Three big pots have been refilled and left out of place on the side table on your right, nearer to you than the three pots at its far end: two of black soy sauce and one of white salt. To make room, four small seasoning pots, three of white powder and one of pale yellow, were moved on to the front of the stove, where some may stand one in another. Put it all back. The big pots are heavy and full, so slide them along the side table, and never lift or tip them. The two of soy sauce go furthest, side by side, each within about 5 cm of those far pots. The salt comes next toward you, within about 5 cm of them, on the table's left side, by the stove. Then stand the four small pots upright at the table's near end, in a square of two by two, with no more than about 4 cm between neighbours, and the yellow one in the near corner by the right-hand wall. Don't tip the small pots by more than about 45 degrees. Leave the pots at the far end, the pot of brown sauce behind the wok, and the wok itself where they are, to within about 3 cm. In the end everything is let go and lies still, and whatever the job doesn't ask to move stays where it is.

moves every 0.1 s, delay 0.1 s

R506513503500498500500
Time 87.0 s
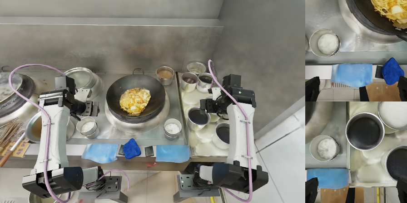C550 R569642351499589545600501501090 L422641345502588547600498500090

R513527505499496500500
R518537507499494499500
R513523508502493499500
R511520512503488499500
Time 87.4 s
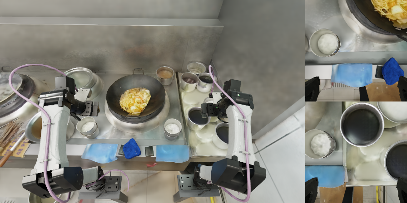C550 R573652351499592540600501501090 L422641345502588547600498500090

R512522514503483499500
R514529513500482499500
R514535512498478499500
R513534513498474499500
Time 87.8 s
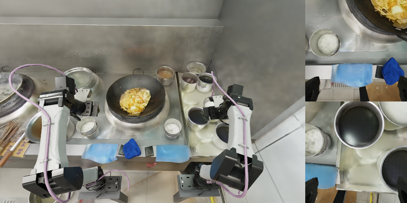C550 R578660352495592539599500512090 L422641345502588547600498500090

R513534512498471499500
R513536512498469499500
R513538510499471500500
R513538509499474500500
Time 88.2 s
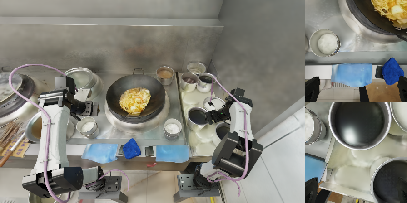C550 R584672354488594531594500535090 L422641345502588547600498500090

R512536508499477500500
R506523507501483501500
R505520506501489501500
R504517504502493502500
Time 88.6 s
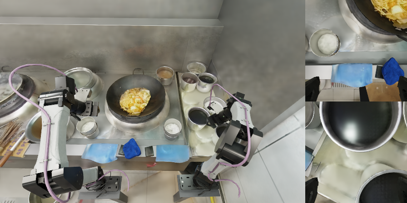C550 R589683356484595526586500552090 L422641345502588547600498500090

R504519503501495503500
R503520502500496504500
R502517502500497503500
R500513502500497503500
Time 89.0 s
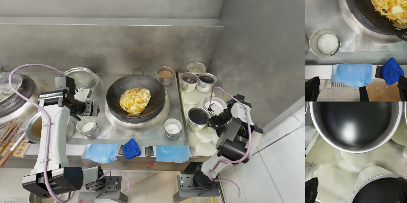C550 R592688357484595526584499555090 L422641345502588547600498500090

R500511501500498503500
R500511500500498504500
R500512499499498504500
R499513499499498504500
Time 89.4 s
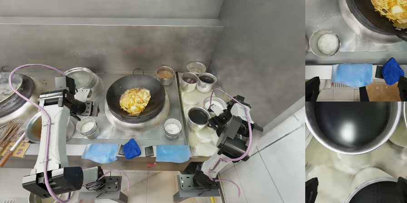C550 R593690358484595527583498556090 L422641345502588547600498500090

R497510499499498504500
R496507498499498504500
R495505498500499504500
R495504497499499504500
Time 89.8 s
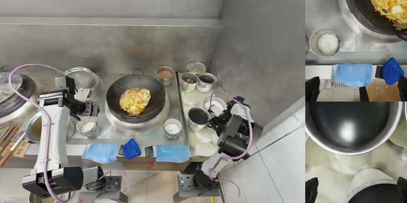C550 R594692359484595527582498557090 L422641345502588547600498500090

R494504497499499505500
R494504497499499505500
R495503497499499504500
R496502497499499503500
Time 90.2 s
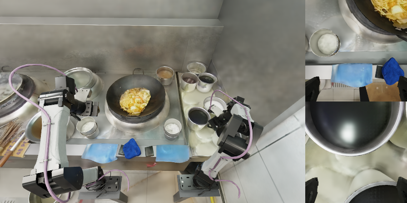C550 R594693359483595527582499557090 L422641345502588547600498500090

R497501498
R497501497
R498501498
hold
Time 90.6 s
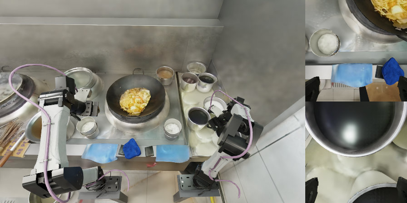C550 R593693358481594527582500558090 L422641345502588547600498500090

hold
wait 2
R498512503
R495525506
R494533509
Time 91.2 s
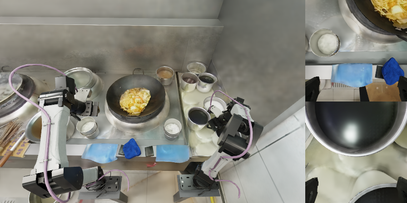C550 R593694357480595525582502558090 L422641345502588547600498500090

R495533513
R499519516503501498500
R501515517504501497500
R502513516504502497500
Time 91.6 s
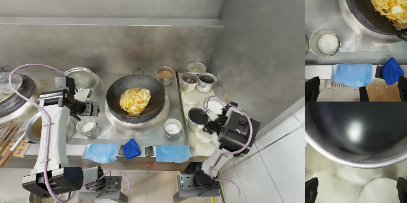C550 R590704358478595523582505558090 L422641345502588547600498500090

R500515514503501497500
R499511511502501498500
R499506512502501498500
R498503512
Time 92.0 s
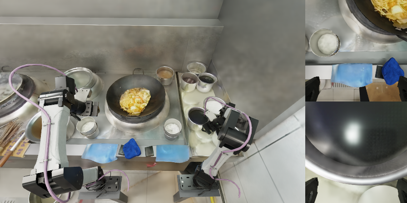C550 R590708360478595525582504558090 L422641345502588547600498500090

R496502512
R495502513
R497501511
R498501512501501498500
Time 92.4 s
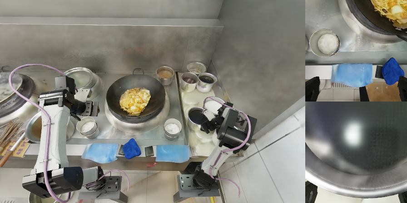C550 R588709362478594524582504558090 L422641345502588547600498500090

R498500512502501497500
R499500512502501497500
R500499511502501497500
R500499510502500498500
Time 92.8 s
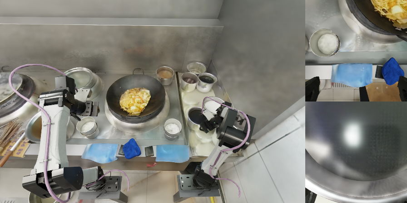C550 R587710362478595524582504557090 L422641345502588547600498500090

R500498510502500498500
R500498510502499498500
R500498510502499498500
R500498509502499498500
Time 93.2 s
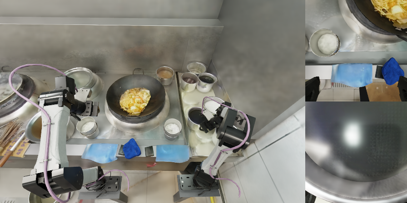C550 R587710363479595524583504556090 L422641345502588547600498500090

R500497509503499498500
R499497508503499499500
R499496508503499499500
R499496507503498500500
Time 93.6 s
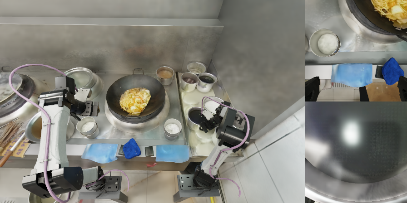C550 R587711363481595523583503555090 L422641345502588547600498500090

R499496506503498500500
R499497505503498501500
R498497504
R498497504
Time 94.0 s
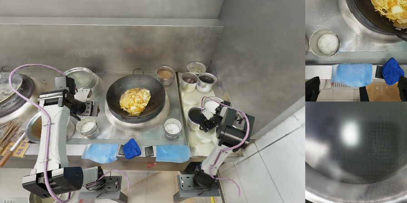C550 R587711364482595524583502556090 L422641345502588547600498500090

R498497503
R498497502
R498498501
R498499501
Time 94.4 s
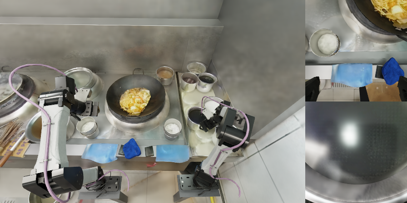C550 R587710365481595525583501556090 L422641345502588547600498500090

R498499500
hold
hold
hold
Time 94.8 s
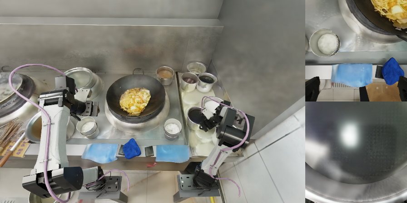C550 R587710365481595526582501557090 L422641345502588547600498500090

hold
hold
hold
hold
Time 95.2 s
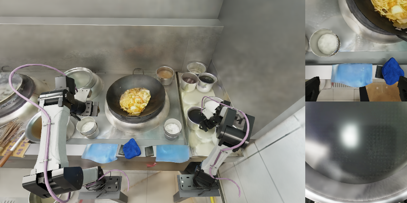C550 R587710365480594526582501557090 L422641345502588547600498500090

hold
R497501501501503501500
R494503503504506502500
R491504506506508504500
R489506507508510504500
R488506509507510504500
R488507511507510504500
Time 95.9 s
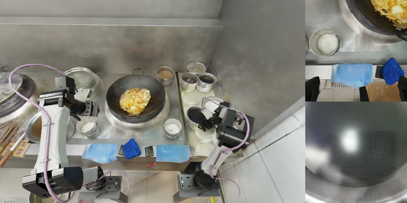C550 R585711367479592532585501553090 L422641345502588547600498500090

R488507514507510503500
R488507515508510503500
R489507518508512503500
R491507519509512502500
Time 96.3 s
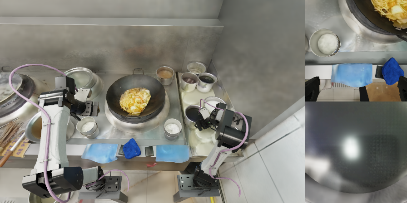C550 R580712371477589539588502547090 L422641345502588547600498500090

R492507522510514502500
R494507525511515502500
R496506527511517502500
R498505530512519501500
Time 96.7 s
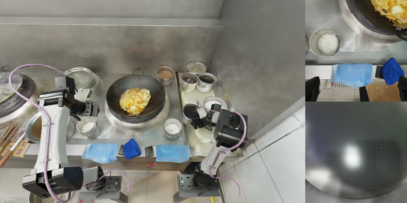C550 R575714376476585548592503540090 L422641345502588547600498500090

R502504532511520500500
R505502533510521499500
R509500534508522497500
R512498534506523496500
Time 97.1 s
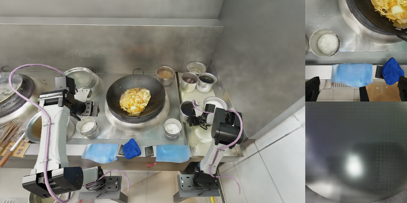C550 R570715383478580555595506530090 L422641345502588547600498500090

R516497536505524495500
R519495538505525495500
R522493540506525494500
R525492539506526493500
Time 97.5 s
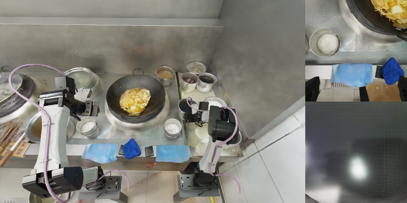C550 R566716390483581556598507519090 L422641345502588547600498500090

R528491539506526493500
R530490539506527492500
R532489539507526492500
R533489539507526492500
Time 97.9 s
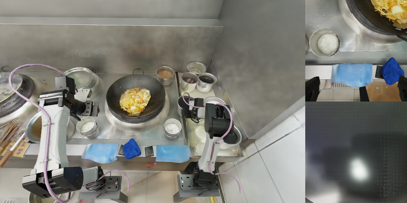C550 R564717399489581557599508508090 L422641345502588547600498500090

R535488538507526492500
R536488538507525492500
R538488537507524491500
R539487537507523491500
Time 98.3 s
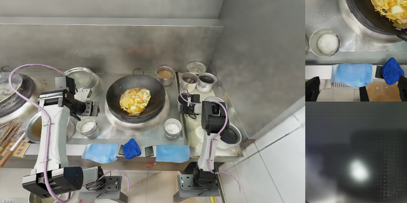C550 R563717407495582557600508498090 L422641345502588547600498500090

R541487536508521491500
R542486536508519491500
R542486534508518491500
R541486532508517491500
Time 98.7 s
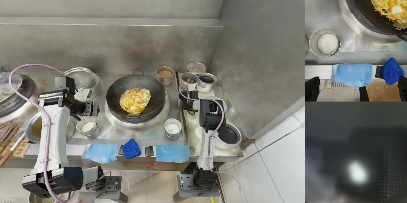C550 R565718415498582557599508492090 L422641345502588547600498500090

R539486529508515491500
R537487523508515491500
R537486521508514491500
R538487521508514491500
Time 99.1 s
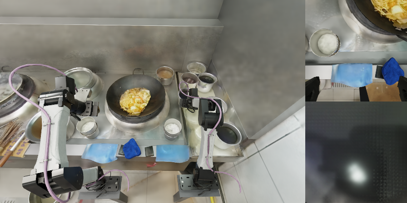C550 R565718420499583556599507490090 L422641345502588547600498500090

R538487523508514491500
R539487525509514491500
R539486524509513491500
R539486521509513491500
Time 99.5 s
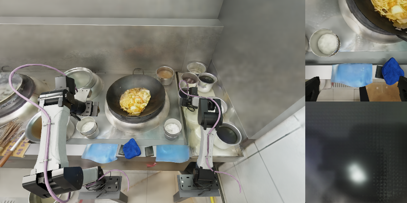C550 R566718422500583556599507490090 L422641345502588547600498500090

R538487518509513491500
R538487516509513491500
R538487516509513491500
R538487516509513491500
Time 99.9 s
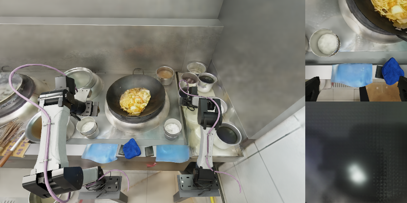C550 R566718423500583556599507490090 L422641345502588547600498500090

R538487516509513491500
R537487515508513491500
R535487513508512491500
R532487510507512491500
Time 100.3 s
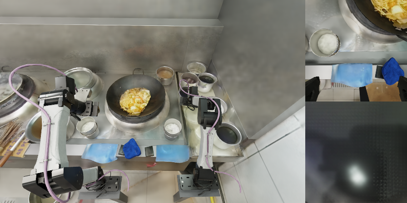C550 R567717425501582558599507489090 L422641345502588547600498500090

R528488507506511492500
R524489505504509492500
R518491504503507494500
R511492502502505495500
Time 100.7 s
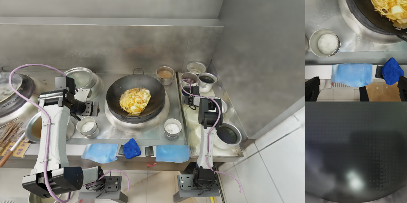C550 R573716428507579561598504483090 L422641345502588547600498500090

R505494501501503497500
R501496501
R498497500
R497497500
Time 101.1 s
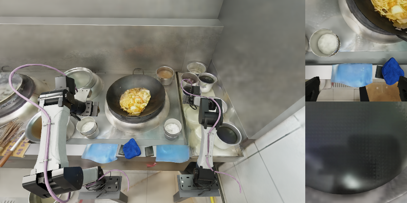C550 R576715428513578561598501479090 L422641345502588547600498500090

R497497500
R497498500
R497498500
R497498500
R497498500
R497498500
R497498500
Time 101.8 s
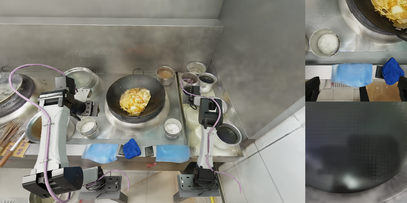C550 R576715428513578561598501478090 L422641345502588547600498500090

R494492490
R491487480
R490477474
R488471472
R485476471497497502500
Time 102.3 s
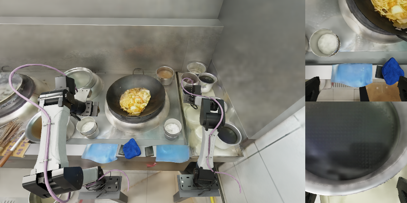C550 R577708426516575564597500476090 L422641345502588547600498500090

R483483469494497502500
R488486461491495502500
R490493452486493502500
R500508447482490501500
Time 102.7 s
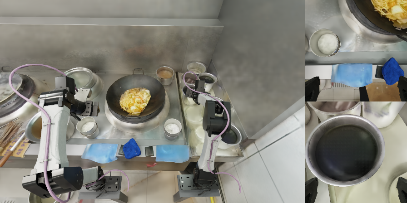C550 R578687425519567572597501474090 L422641345502588547600498500090

R509518447480489500500
R512528450479487500500
R502538457479486502500
R495542462480486504500
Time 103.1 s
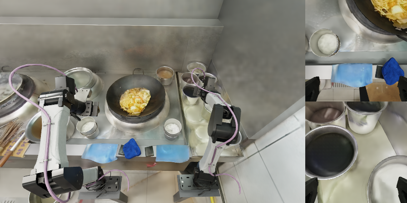C550 R590676417524565572596495472090 L422641345502588547600498500090

R490542466481486505500
R489542468482487506500
R489540469483488506500
R487539471484488507500
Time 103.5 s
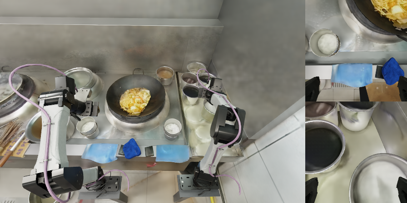C550 R596676413524567570596491475090 L422641345502588547600498500090

R483540473484488507500
R481541474484488508500
R480541475484489508500
R480540475485489508500
